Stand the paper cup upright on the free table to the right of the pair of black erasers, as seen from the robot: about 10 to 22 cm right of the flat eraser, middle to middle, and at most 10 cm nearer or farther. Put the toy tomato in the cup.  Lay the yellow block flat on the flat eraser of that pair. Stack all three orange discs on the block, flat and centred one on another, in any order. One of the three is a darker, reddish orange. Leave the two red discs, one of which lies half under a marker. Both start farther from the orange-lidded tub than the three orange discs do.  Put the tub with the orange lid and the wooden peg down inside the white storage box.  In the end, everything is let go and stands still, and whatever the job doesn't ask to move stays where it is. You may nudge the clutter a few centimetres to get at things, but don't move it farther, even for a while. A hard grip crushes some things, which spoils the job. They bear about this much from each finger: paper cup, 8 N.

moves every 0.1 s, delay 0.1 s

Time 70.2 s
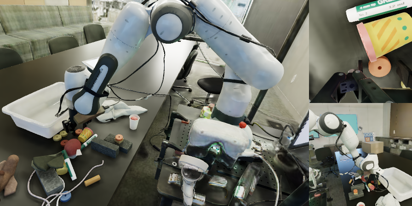C531 R428662415492599507436500423054e512515395

hold
hold
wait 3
R501499499500500500460
R501499499500500500460
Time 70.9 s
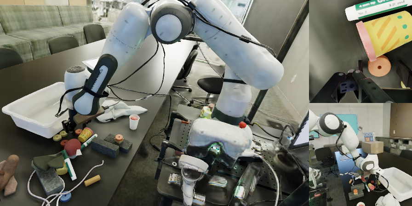C531 R428662415492599507436500423053e512515395

R501499500500500500460
R501499500500500500460
R501499500500500500466
R501499500500500500466
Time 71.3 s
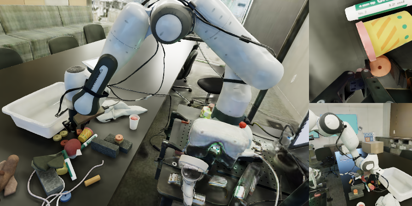C531 R428662415492599507436500423034e512515395

R501499500500500500466
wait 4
R506477498
R511455496500498500490
R526442492500497499490
R542436488500495499490
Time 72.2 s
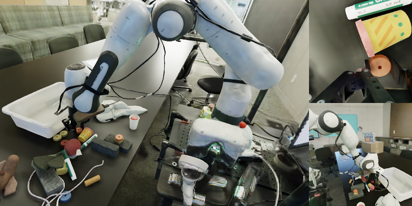C531 R428657415491599507436499423034e514511395

R556450486500494498490
R563466486501494498490
R564479487501495498490
R548489492502496499490
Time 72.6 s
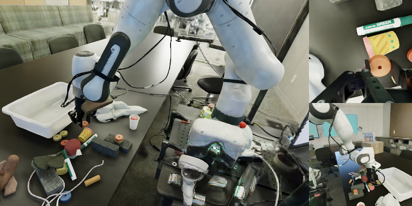C531 R439644410491599505438498421034e521496394

R545491492502496499490
R545492492502495499490
R549492491502495499490
R538491494502496500490
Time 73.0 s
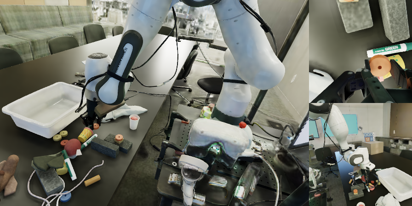C531 R452644407492600505440499420034e526489393

R539491494502496500490
R540490493501496500490
R545491492501495500490
R536491493501496500490
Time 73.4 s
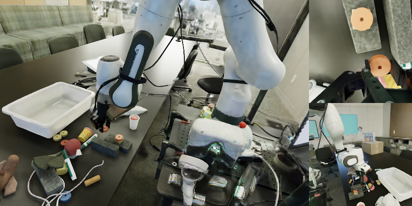C531 R464643405492600505441499419034e529485391

R533494492501496500490
R528497492501495500490
R526499493501495500490
R523500493501496500490
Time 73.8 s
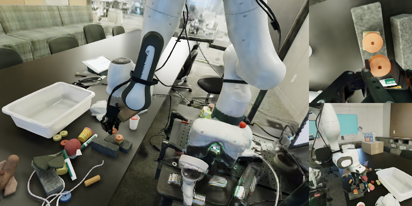C531 R474643403492600505443500418034e532482391

R519500494501496501490
R514499494500496501490
R509497495500497501490
R504499496500497500490
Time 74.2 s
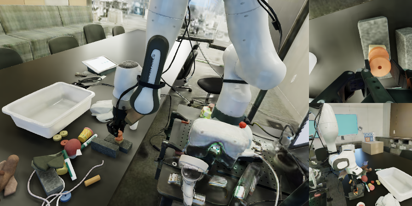C531 R479645402492599506444500417034e532482390

R501501498
R499503498
R499506498
R498508499
R498508499
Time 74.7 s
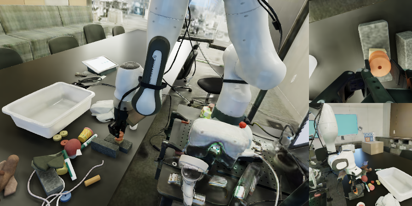C531 R481645401492600506445500417034e532482390

R498507500
R497505500
R496504500
R496503500
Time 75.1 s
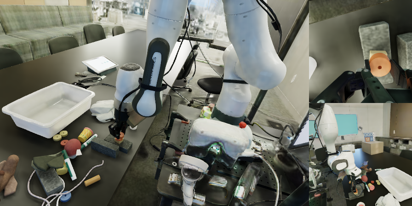C531 R481646401492599506445500417034e531483389

R496503500
R496503500
R496503500
R496502501
R497501501
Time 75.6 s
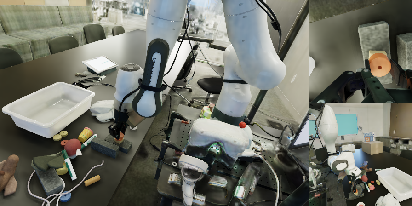C531 R481647401492599506446500416034e531483390

hold
hold
hold
hold
